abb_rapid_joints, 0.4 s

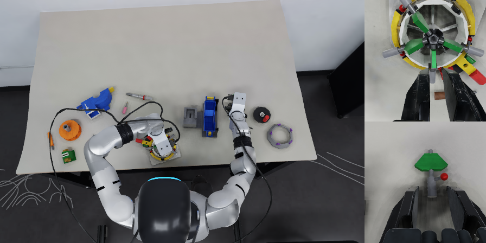R joints -45 -36 28 47 56 31 -8, 434 -258 10, 73 -10 -68, -14 -99 -1, 30. L joints -93 42 -98 2 -8 -4 -70, 276 57 71, 0 1 -100, -44 90 0, 13. Camera -10 -36 1051, 34 0 -94, -1 -100 -1
T_ROB_R: MoveAbsJ [-45.1,-35.5,28.1,47.4,55.8,31.4,-8.4], vmax, fine, tool0;
T_ROB_R: g_MoveTo 30.0;
T_ROB_L: MoveAbsJ [-93.4,42.1,-98.5,2.3,-7.6,-3.8,-69.6], vmax, fine, tool0;
T_ROB_L: g_MoveTo 13.0;

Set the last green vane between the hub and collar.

T_ROB_R: MoveAbsJ [-45.2,-35.5,28.2,47.5,55.8,31.4,-8.4], vmax, fine, tool0;
T_ROB_R: g_MoveTo 31.4;
T_ROB_L: MoveAbsJ [-93.8,42.0,-97.9,2.8,-8.4,-4.3,-70.2], vmax, fine, tool0;
T_ROB_L: g_MoveTo 12.5;
